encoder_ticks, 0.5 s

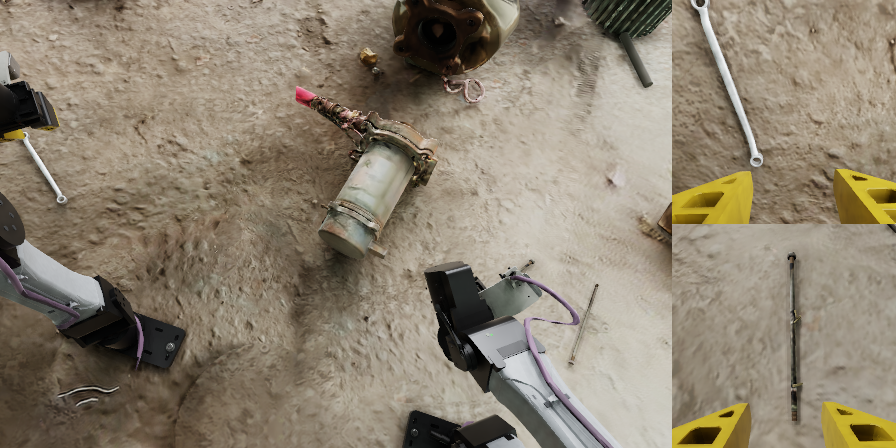R joints 36 66 32 -37 45 65, 241 -278 89, 61 -43 -67, -60 -80 -3, 35. L joints 46 95 84 -66 3 4, 249 554 160, 20 13 -97, 66 -75 4, 40. Camera 0 -13 747, 40 4 -91, 30 -95 9
2458,2794,2411,1631,2560,2791,35,2569,3126,3007,1296,2083,2091,40

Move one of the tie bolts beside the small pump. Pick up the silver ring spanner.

2489,2863,2360,1710,2601,2834,35,2633,3259,3067,1324,2046,2013,40
